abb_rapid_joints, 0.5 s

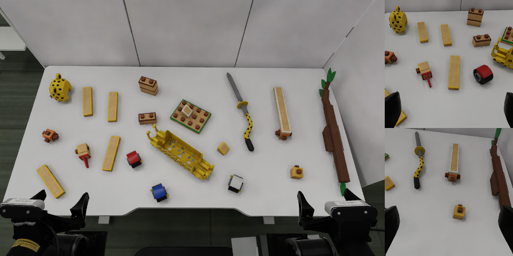R joints 5 7 -30 -7 61 0, 119 -317 261, 85 0 -53, 5 -99 9, 99. L joints -2 -1 -25 -2 62 0, 110 298 236, 83 -5 -55, -4 -100 3, 99. Camera 4 -2 856, 43 -1 -90, 2 -100 2
T_ROB_R: MoveAbsJ [5.0,6.8,-29.9,-6.7,61.3,-0.4], vmax, fine, tool0;
T_ROB_R: g_MoveTo 99.0;
T_ROB_L: MoveAbsJ [-1.5,-0.9,-25.3,-1.6,62.4,0.2], vmax, fine, tool0;
T_ROB_L: g_MoveTo 99.0;

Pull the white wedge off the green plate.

T_ROB_R: MoveAbsJ [6.2,27.5,-36.5,-16.5,42.8,5.2], vmax, fine, tool0;
T_ROB_R: g_MoveTo 93.9;
